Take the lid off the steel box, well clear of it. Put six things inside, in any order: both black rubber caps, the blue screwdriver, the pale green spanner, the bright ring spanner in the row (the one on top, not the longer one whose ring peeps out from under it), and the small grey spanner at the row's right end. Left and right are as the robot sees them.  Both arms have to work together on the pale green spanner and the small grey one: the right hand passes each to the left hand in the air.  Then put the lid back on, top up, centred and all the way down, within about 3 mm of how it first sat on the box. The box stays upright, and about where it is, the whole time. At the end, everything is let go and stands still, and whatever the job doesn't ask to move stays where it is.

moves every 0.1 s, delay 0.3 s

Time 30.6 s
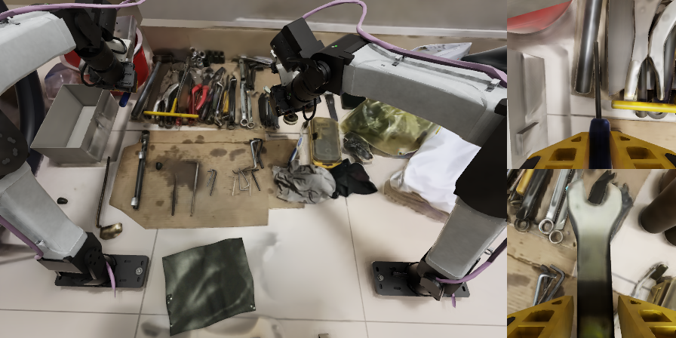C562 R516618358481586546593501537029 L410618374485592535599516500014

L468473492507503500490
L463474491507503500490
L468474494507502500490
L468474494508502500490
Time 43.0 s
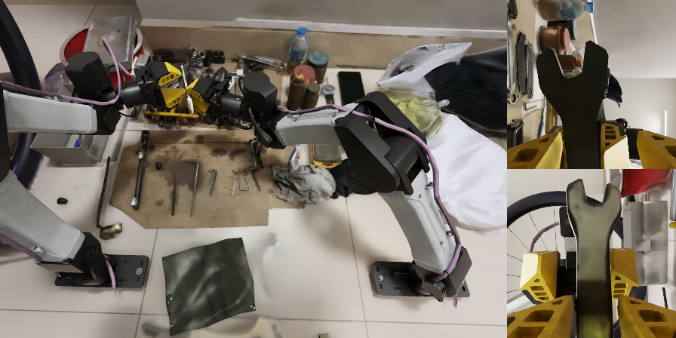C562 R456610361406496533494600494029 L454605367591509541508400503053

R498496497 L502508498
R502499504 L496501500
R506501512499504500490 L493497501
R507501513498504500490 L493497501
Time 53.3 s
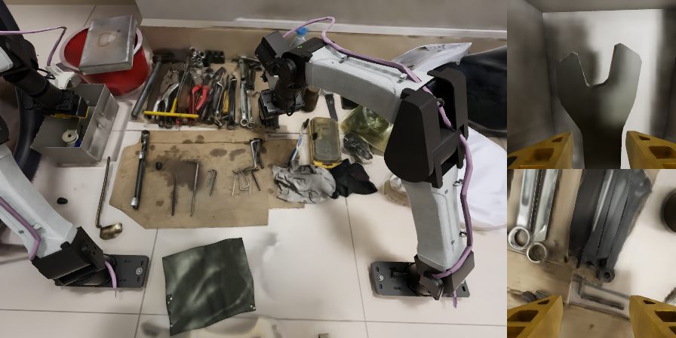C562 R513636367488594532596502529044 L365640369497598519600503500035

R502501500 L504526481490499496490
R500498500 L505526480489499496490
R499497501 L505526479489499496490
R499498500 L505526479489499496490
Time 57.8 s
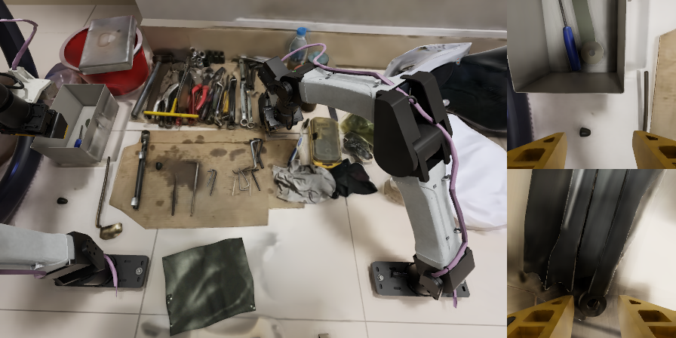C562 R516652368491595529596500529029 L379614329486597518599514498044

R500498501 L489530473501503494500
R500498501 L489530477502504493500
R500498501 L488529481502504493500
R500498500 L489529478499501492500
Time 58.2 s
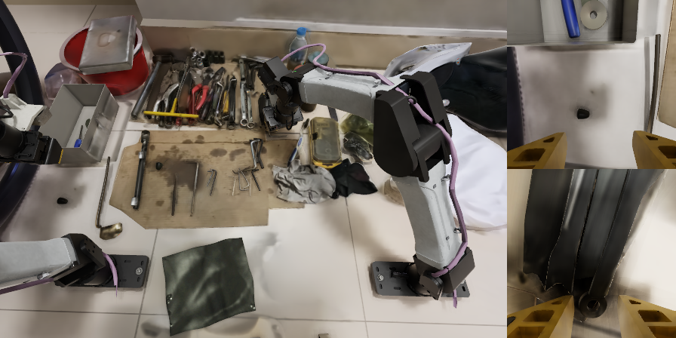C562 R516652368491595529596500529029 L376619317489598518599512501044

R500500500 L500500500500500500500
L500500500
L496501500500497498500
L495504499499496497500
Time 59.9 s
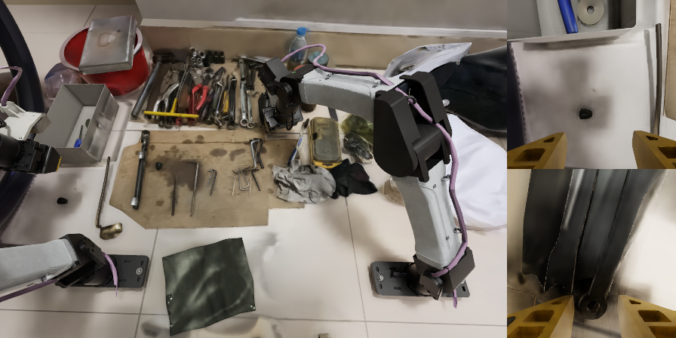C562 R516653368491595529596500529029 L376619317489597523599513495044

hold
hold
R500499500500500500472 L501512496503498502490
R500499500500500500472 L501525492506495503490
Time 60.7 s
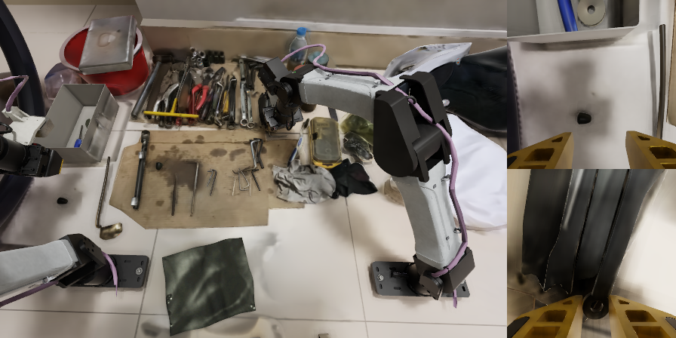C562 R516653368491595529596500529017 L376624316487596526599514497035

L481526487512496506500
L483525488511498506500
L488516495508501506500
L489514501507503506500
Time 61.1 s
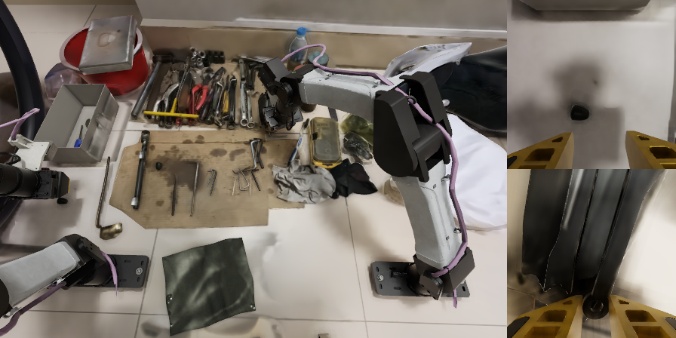C562 R516653368491595529596500529017 L373635308483593531598515509035

L490514504506504505500
L492515502504502504500
L495516501502502502500
L496514503501503502500
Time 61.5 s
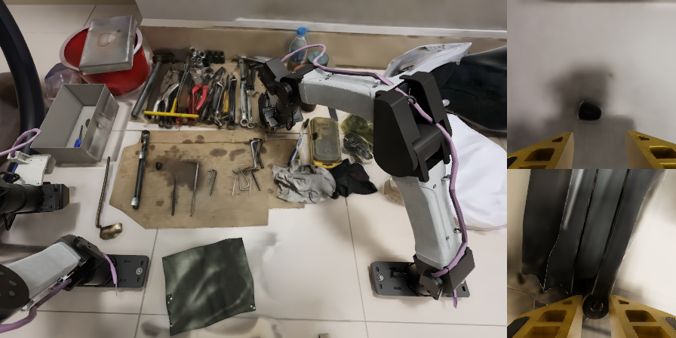C562 R516653368491595529596500529017 L369642306478590538597518514035

L496514502501502502500
L497513501
L498511500
L497510500
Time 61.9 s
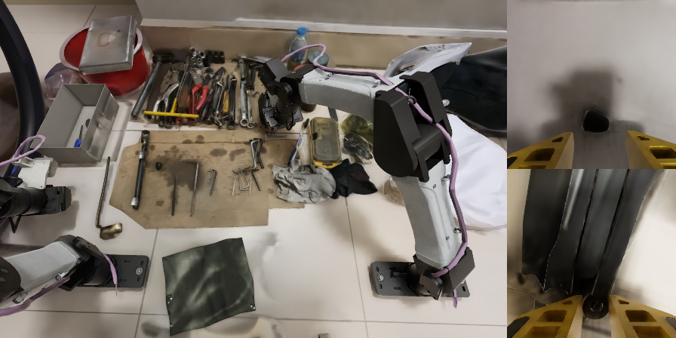C562 R516653368491595529596500529017 L368646306478589539597518513035

L498512500
L499513499
L500511499
L501507498
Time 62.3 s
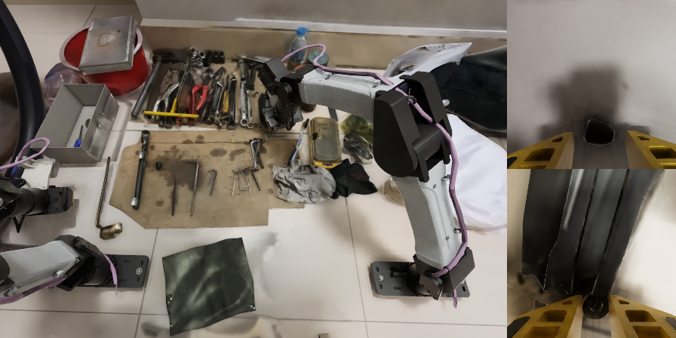C562 R516653368491595529596500529017 L367648307477589539597519513035

L501504498
L502504497
L503505496
L503505496
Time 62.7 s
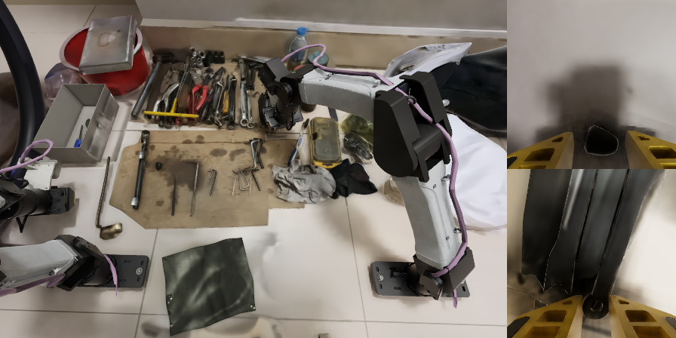C562 R516653368491595529596500529017 L366650308477589540597520513035

L503504497
L501502498
hold
hold
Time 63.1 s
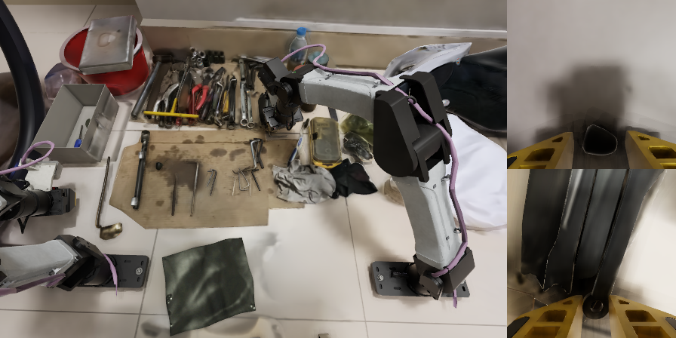C562 R516653368491595529596500529017 L367651307477589539597519512035

hold
hold
R500484498 L500500500500500500477
R501469496 L500500500500500500477
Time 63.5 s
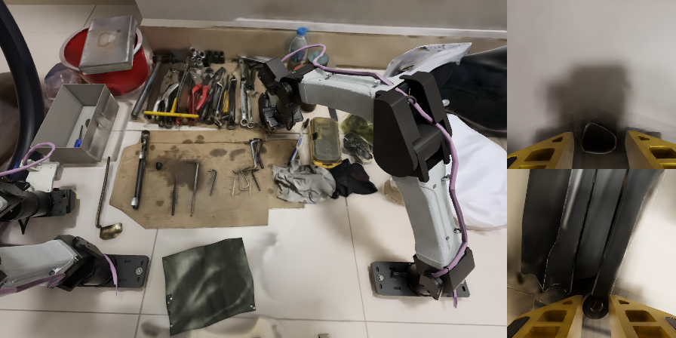C562 R516653368491595529596500529017 L367651307477589540597520512035

R500468497 L500500500500500500488
R500457497
R500452496502500502490
R501461496
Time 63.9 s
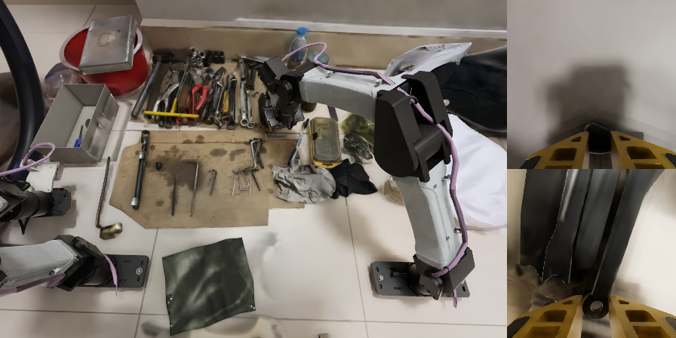C562 R517651367493596528596499529017 L367651307477589540597520512014

R500459492503501502490
R500461488504501502490
R500461485504501502490
R498465484505501501490
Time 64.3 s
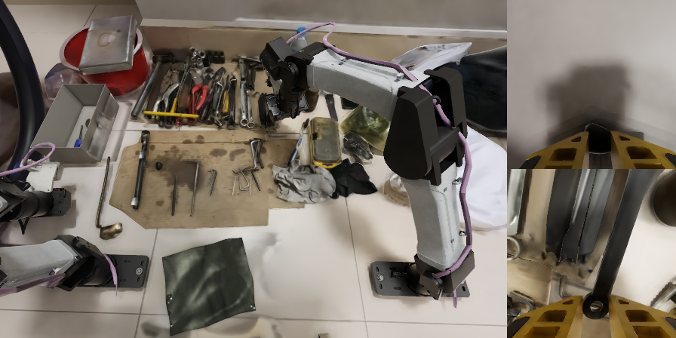C562 R517638366492595529596500529017 L367651307477589540597520512014

R498474484505501501490
R500484485504501500490
R500489488503501500490
R499490493504501500490
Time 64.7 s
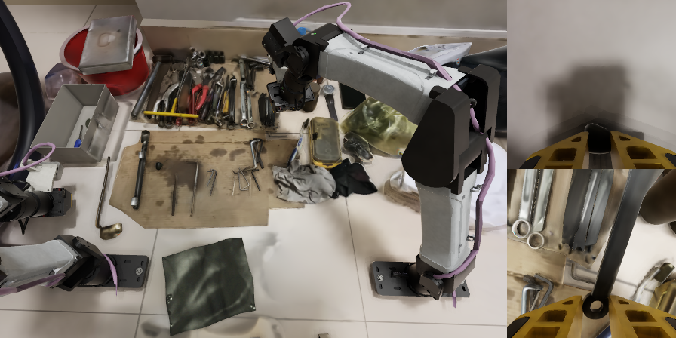C562 R517625363489593534596501528017 L367651307477589540597520512014

R498490495504501501490
R499491494504501501490
R498490495504501501490
R497489496504501501490
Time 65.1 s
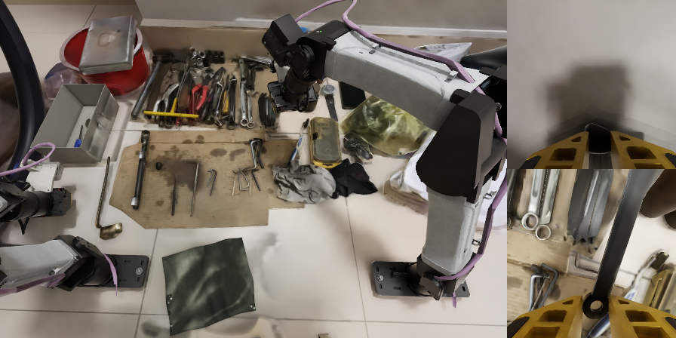C562 R517621359489593536596500528017 L367651307477589540597520512014

R496489497504501501490
R497493498503501501490
R498495498503501501490
R498497499
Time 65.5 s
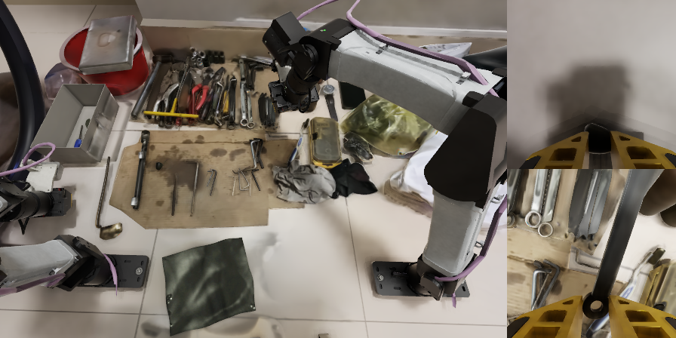C562 R517619358489592538596500528017 L367651307477589540597520512014

R498498499
R497498500
R497498500
R497497500
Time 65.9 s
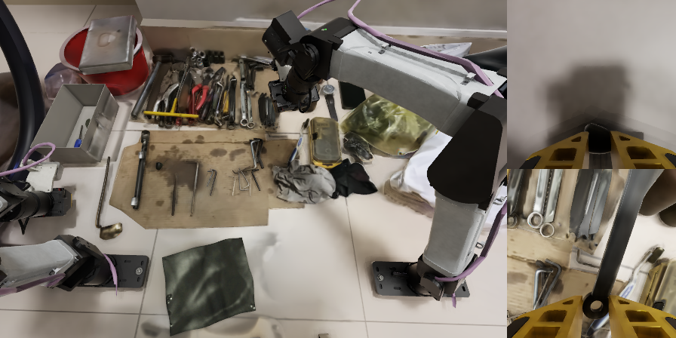C562 R517618358489592538596500527017 L367651307477589540597520512014

R497497501
R498498502
R499499502
hold
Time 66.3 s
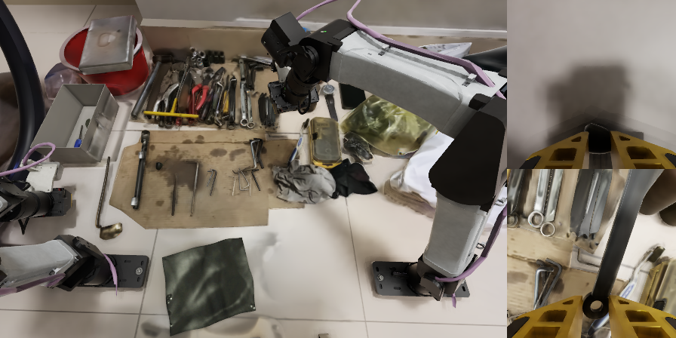C562 R517618357489591539596500527017 L367651307477589540597520512014

hold
hold
hold
hold
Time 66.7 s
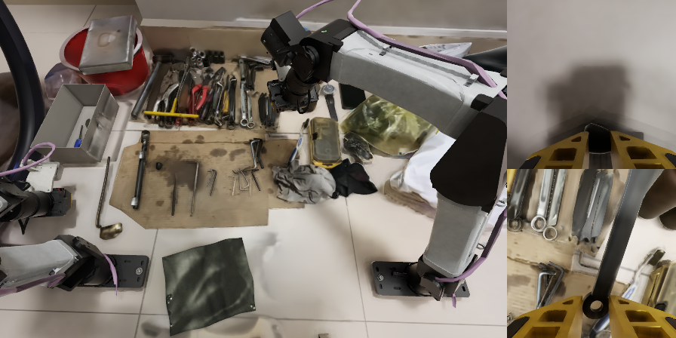C562 R516617358489591541596500527017 L367651307477589540597520512014

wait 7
L505483499
L510466498
L515451502
L518445505498500499500
L527454510494500496500
L532462512490499495500
L533467518488498495500
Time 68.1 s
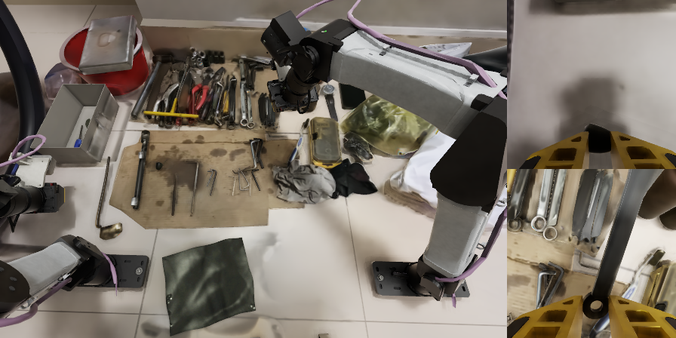C562 R516617358489591541596500527017 L369637309475586544597523511014

L529467522488496497500
L519473524488494498500
L511477525488493500500
L504483522489493501500
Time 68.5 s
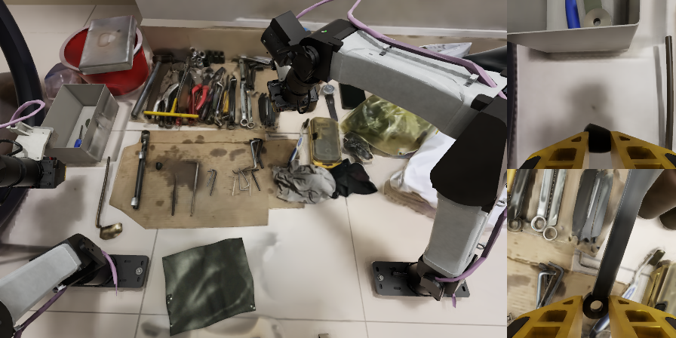C562 R516617358489591541596500527017 L380624319481589541598520502014

L498486526489494502500
L494488530490495502500
L492489532490497502500
L489491534490498502500
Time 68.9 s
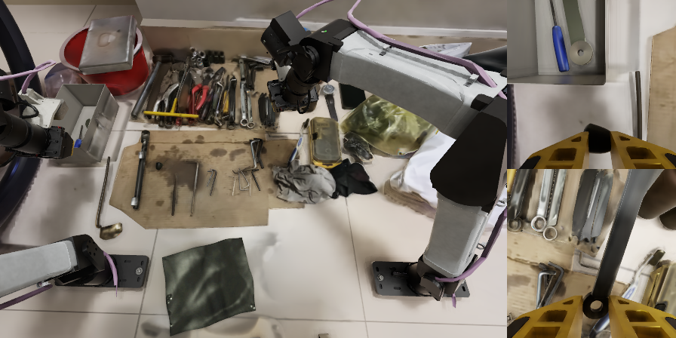C562 R516617358489591541596500527017 L384619328483593533598518501014

L488492533490498502500
L487494533490498503500
L484496531490499503500
L481497529490499502500
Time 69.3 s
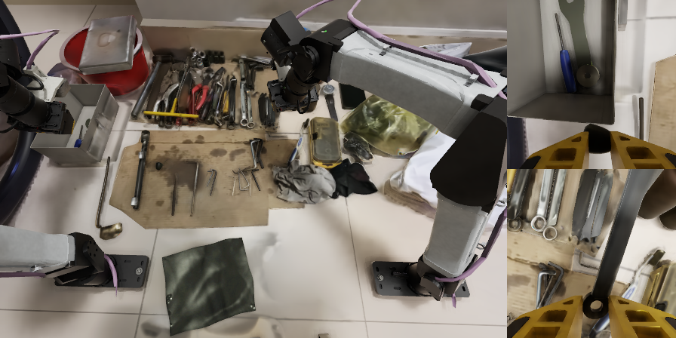C562 R516617358489591541596500527017 L381616341483595525598518501014

L478497528491499502500
L472501523492500502500
L465505518493500502500
L463508514493500502500
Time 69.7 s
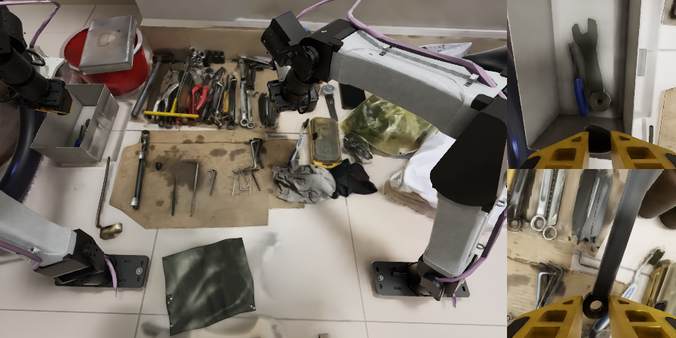C562 R516617358489591540596500527017 L376614355483596520598518501014

L470520510494501502500
L480532507495502502500
L490529502496502502500
L494533502497502502500
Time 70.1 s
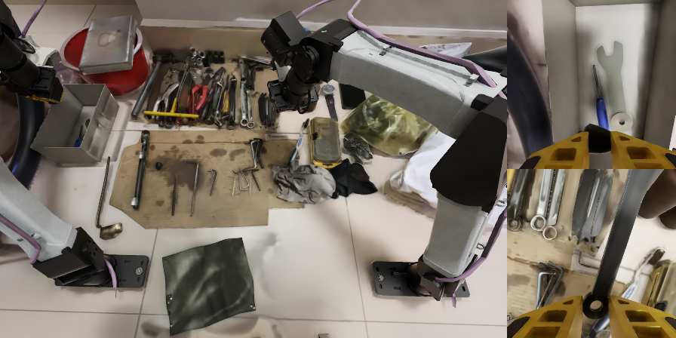C562 R516617358489591540596500527017 L366616364482597517598518502014

L495537502498501502500
L495543501
L495544501
L494533503
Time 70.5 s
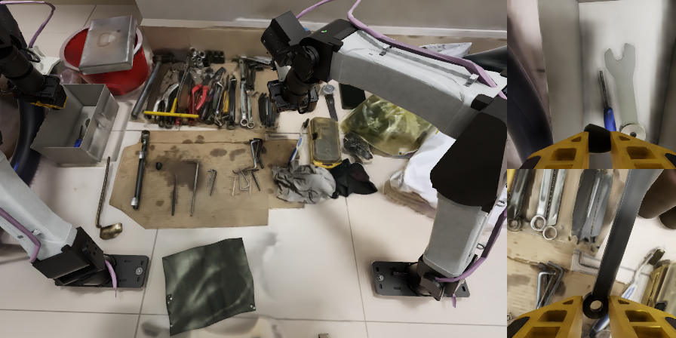C562 R516617358489591540596500527017 L363625364482597515598518500014

L494527503
L495523502500500503500
L496524498
L496521497498500502500
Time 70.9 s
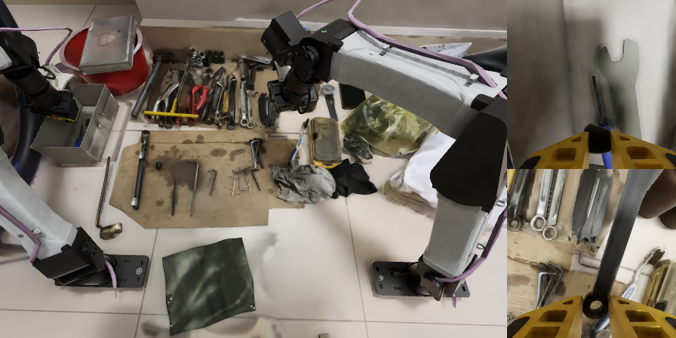C562 R516617358489591540596500527017 L363636364482597514598518500014

L496518498498500502500
L496516498498500502500
L497517497497500502500
L497518495497500502500
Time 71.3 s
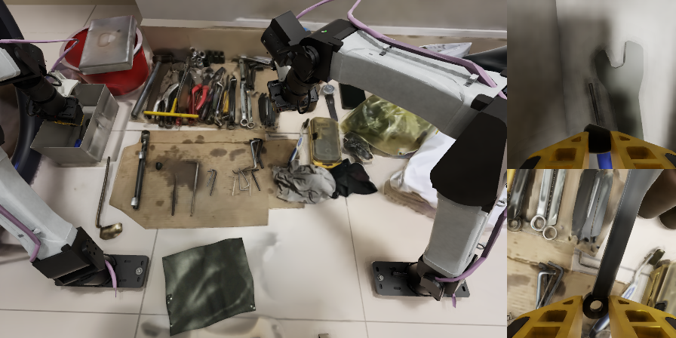C562 R516617358489591540596500527017 L363640364482597515598518500014

L497518495497500502500
L498518495497500502500
L498515496497500502500
L497512497497500502500
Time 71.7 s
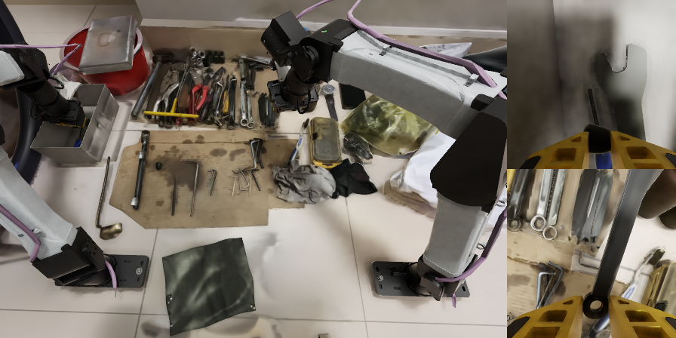C562 R516617358489591540596500527017 L363643364482597516598518501014

L497510497496500501500
L498509496496500501500
L498508496496500501500
L498507496496500501500
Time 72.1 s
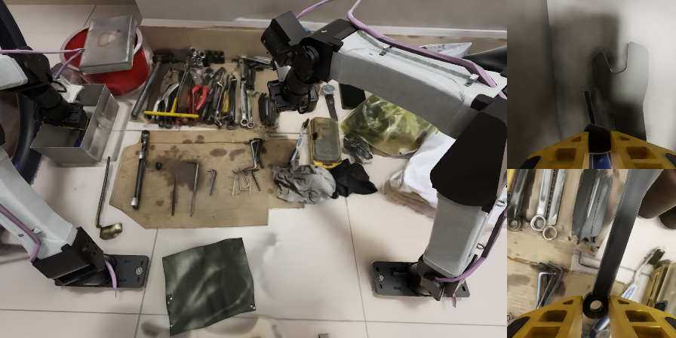C562 R516617358489591540596500527017 L363645364482597516598519501014

L498505497497500501500
L498503497
L498499499
L499498500
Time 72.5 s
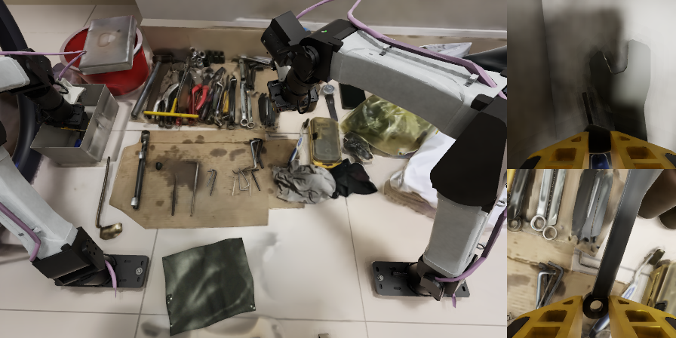C562 R516617358489591540596500527017 L363647363482597515598518500014

L499498500
L499498501
L500499501
L500499501
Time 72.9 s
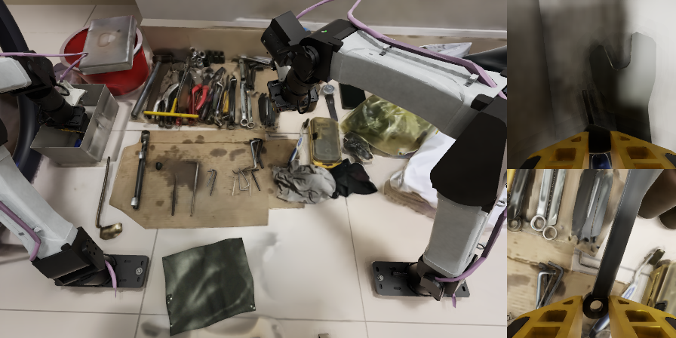C562 R516617358489591540596500527017 L363648363481597513598519500014

L500499501
hold
R494499499499498504490 L500499501500500500530
R487498498498497509490 L500500501500500500530
R481497498497496513490 L500500500500500500518
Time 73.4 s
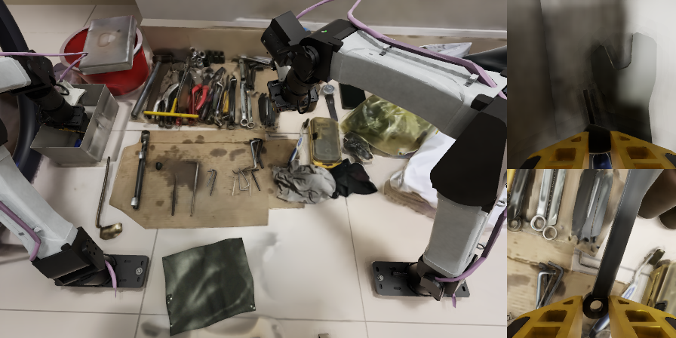C562 R516617358489591540596500527017 L363647363481597513598519500014

R477495498497496516490
R475492499498496517490 L501496499
R475491500498496518490 L501491498
R477490500499496518490 L502476497
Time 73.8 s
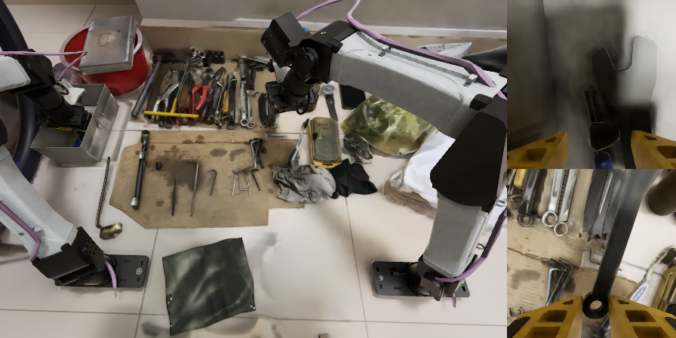C562 R513618356482591537595507530017 L363647363481597513598519500043

R478488501499497518490 L502462497
R482487502500498515490 L502459497
R481482503501498515490 L502451496
R482482503501498515490 L503445495
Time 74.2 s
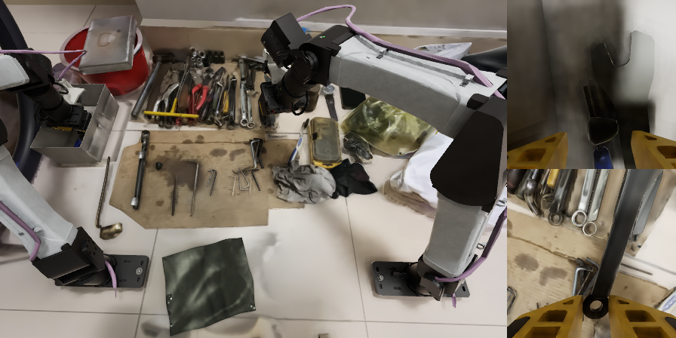C562 R507620355468589531592522533017 L363645362482598511598519500043

R482483502501498515490 L503441494
R482484502500497515490 L511441494503499496500
R480482502501497516490 L520444491502499490500
R482481503501497515490 L522454491502499488500
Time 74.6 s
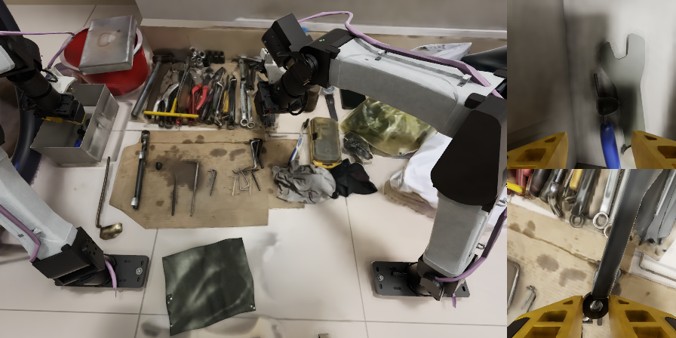C562 R503619354459587528589531534017 L363634363481598512598519500043

R481483502501497516490 L530465491502497482500
R479482501500497518490 L537475491502496476500
R477482501500497520490 L542481492503495472500
R475479501500496521490 L544484495504495470500
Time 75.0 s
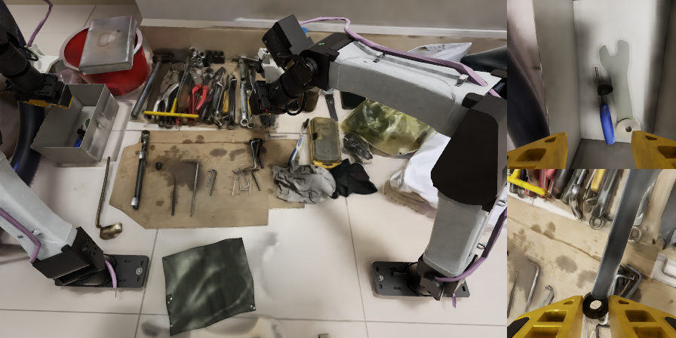C562 R498618354448582525584542535017 L366619364488598514599512500043

R473477502500496521490 L546488496504495469500
R473476502500496522490 L547487498505495469500
R473478502500495522490 L548486499505495469500
R474482500499495521490 L549486498505495468500
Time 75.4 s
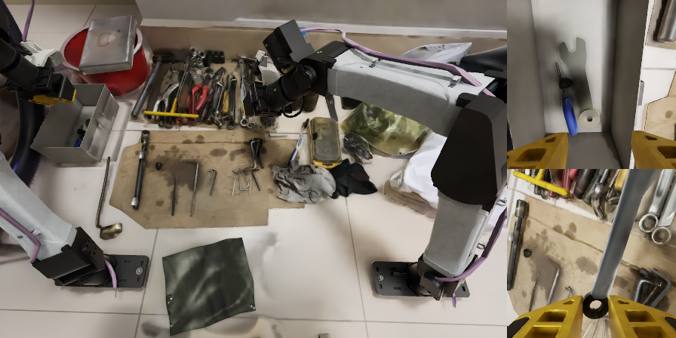C562 R492618352437575520576555535017 L376616362511598515599488504043

R474482501499495521490 L551486497505495468500
R474484502499495520490 L553483496506495468500
R473487501499495520490 L555480497507494468500
R473491500498494520490 L556476500509495469500
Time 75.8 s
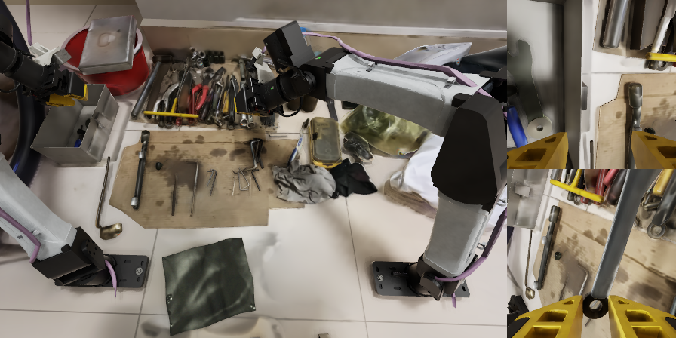C562 R486614352424563517565568535017 L387617362536591518592462507043

R473495499498494519490 L557476501509495469500
R473497499497494519490 L560476502509496468500
R473495499498494519490 L560477502509496468500
R473492498498494520490 L559476502509495468500
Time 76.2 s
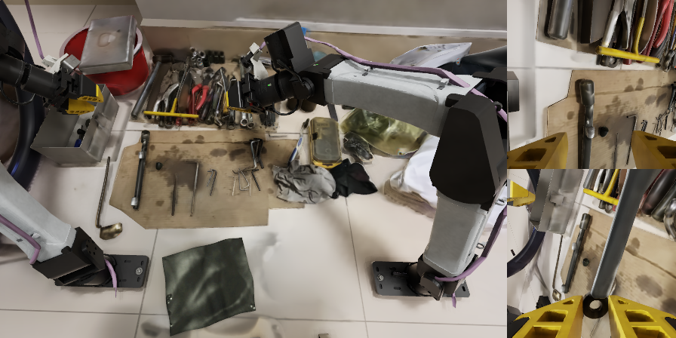C562 R480611352415550513551578535017 L400616360558578523578439512043

R472491496499493520490 L556475503510495469500
R472491494499493520490 L554473504510495469500
R471491494499493520490 L547472505510496471500
R472491493499493519490 L541472505510497474500
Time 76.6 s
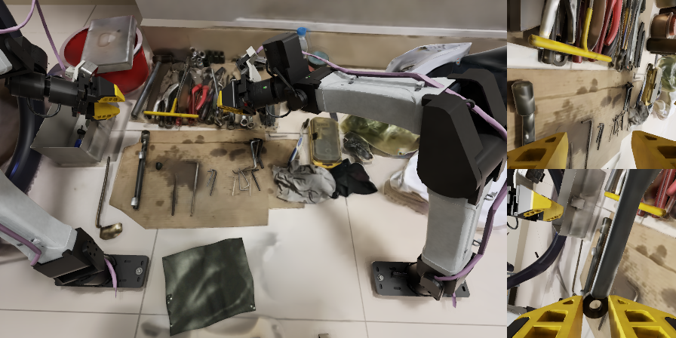C562 R475611353408537509538587533017 L416616358575560528558420515043

R473490494499493519490 L534473505510498477500
R474489493499493520490 L530473504510499480500
R475487494500493520490 L527473503509500482500
R475484494501493521490 L525473502509501484500
